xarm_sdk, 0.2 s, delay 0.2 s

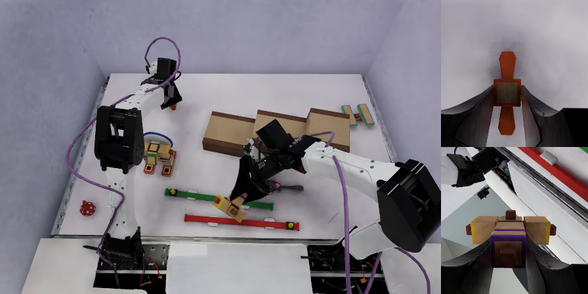R 139 2 137, -29 77 -57, -18 -63 -76, 31. L 563 248 47, 64 19 -74, 41 -90 12, 30. Camera -110 32 836, 51 2 -86, 1 -100 -2
right.set_servo_cartesian([138.7, 2.1, 137.1, -126.8, 18.6, 7.1])
right.set_gripper_position(322)
left.set_servo_cartesian([563.0, 248.4, 47.2, 170.5, -41.4, 31.0])
left.set_gripper_position(315)

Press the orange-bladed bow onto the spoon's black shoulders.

right.set_servo_cartesian([137.7, -6.1, 122.7, -131.3, 3.2, 10.0])
right.set_gripper_position(0)
left.set_servo_cartesian([510.2, 207.6, 85.3, 162.8, -28.5, 38.0])
left.set_gripper_position(0)
